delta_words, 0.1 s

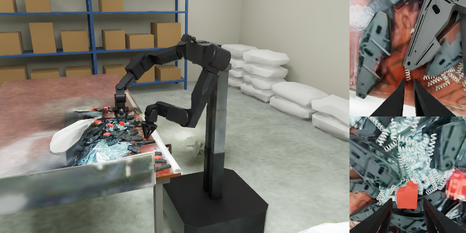R -362 748 1964, -1 100 -1, -98 -1 -18, 45. L -176 779 1762, -21 97 -13, -54 0 84, 14. Base. Camera 796, 0 34 94, 100 0 0

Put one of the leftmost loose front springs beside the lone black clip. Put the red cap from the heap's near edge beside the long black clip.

R down 4 open 1 L down 3 away 1 tipaway 0 open 1 B500500500
